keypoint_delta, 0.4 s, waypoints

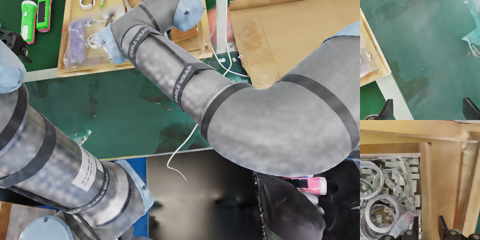R -139 711 599, -3 99 16, 21 17 -96, 28. L -533 641 446, 0 100 0, -33 0 -94, 87. Camera 763, -12 91 40, 99 13 0

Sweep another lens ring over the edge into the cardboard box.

R500500500500502495498500503 L500500500498500496501500504
